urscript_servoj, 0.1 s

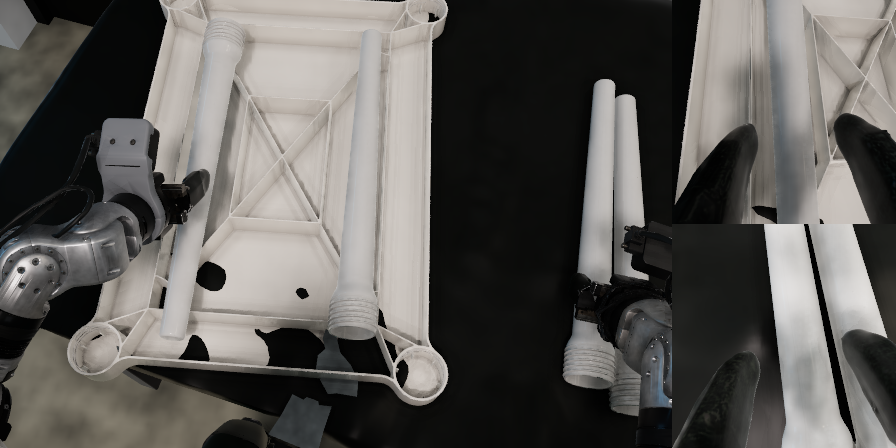R joints -46 -43 24 29 53 57 1, 395 -234 71, 57 7 -82, 13 -99 1, 48. L joints -13 53 4 -16 -93 50 51, 334 241 114, 75 9 -65, 26 -95 18, 42. Camera 89 -38 714, 39 15 -91, 35 -94 0
servoj([-0.8082, -0.7443, 0.4241, 0.5107, 0.9219, 0.9878, 0.0203]) # right
rq_move(84) # right
servoj([-0.2216, 0.9329, 0.0699, -0.2787, -1.6152, 0.8806, 0.8930]) # left
rq_move(104) # left

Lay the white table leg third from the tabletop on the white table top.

servoj([-0.7910, -0.7053, 0.4498, 0.5733, 0.8818, 0.9089, 0.0475]) # right
rq_move(86) # right
rq_move(103) # left
